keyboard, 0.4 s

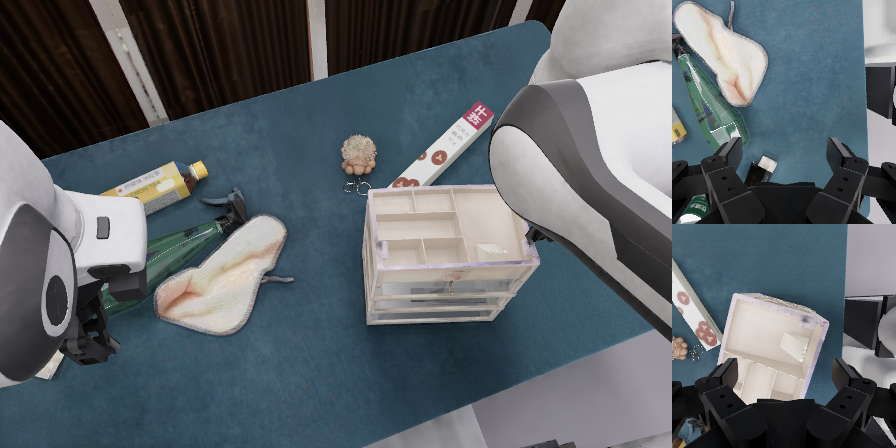R 215 558 309, 1 100 -1, 30 -1 -95, 85. L -255 584 183, -3 100 -1, 18 -1 -98, 75. Camera 887, 0 89 45, 100 0 0

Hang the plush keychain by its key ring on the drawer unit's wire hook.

R> d56 r39 w29 L> d63 f34 w84 k2 e19 j1
